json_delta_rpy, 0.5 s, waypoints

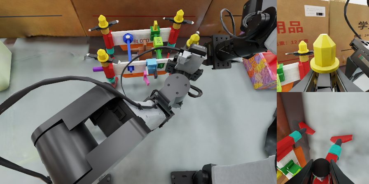R 397 -228 161, 43 29 -85, -88 -6 -46, 25. L 388 -166 220, 90 -39 19, -40 -92 -1, 28. Camera 80 6 553, 43 -1 -90, -3 -100 0

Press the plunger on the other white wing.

{"right": {"rotation": {"roll": 0.0, "pitch": 0.0, "yaw": -0.1}, "grip": 0.00}, "left": {"position": {"x": 1.4, "y": 0.7, "z": -19.0}, "rotation": {"roll": 1.6, "pitch": 1.0, "yaw": 0.4}, "grip": 0.00}}
